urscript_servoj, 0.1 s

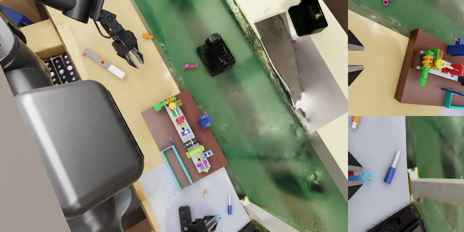R joints -23 -73 117 -104 -71 -49 -44, 200 -385 46, 71 -10 -70, -13 -99 1, 14. L joints -86 98 -134 -113 27 -5 -32, 238 334 151, 16 -59 -79, -97 -26 0, 22. Camera 192 -67 973, 8 16 -98, 88 -48 0
servoj([-0.4025, -1.2725, 2.0479, -1.8114, -1.2326, -0.8614, -0.7686]) # right
rq_move(221) # right
servoj([-1.4934, 1.7160, -2.3391, -1.9793, 0.4799, -0.0816, -0.5624]) # left
rq_move(203) # left

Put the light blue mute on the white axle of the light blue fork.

servoj([-0.3939, -1.3349, 2.0919, -1.9287, -1.0374, -0.8135, -0.8572]) # right
rq_move(255) # right
